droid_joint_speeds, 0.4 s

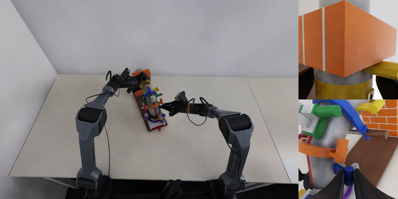R joints 5 117 -62 -78 -53 64, 402 -33 115, 32 87 -38, 81 -46 -37, 12. L joints -14 122 -95 -56 37 -1, 534 92 160, 52 -59 -62, 24 -60 77, 80. Camera -117 41 929, 57 2 -82, 3 -100 0

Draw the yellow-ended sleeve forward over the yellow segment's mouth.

[-0.02, 0.04, -0.03, -0.03, -0.05, -0.01, 1.00, 0.01, 0.00, 0.02, -0.03, 0.00, 0.04, 0.25]
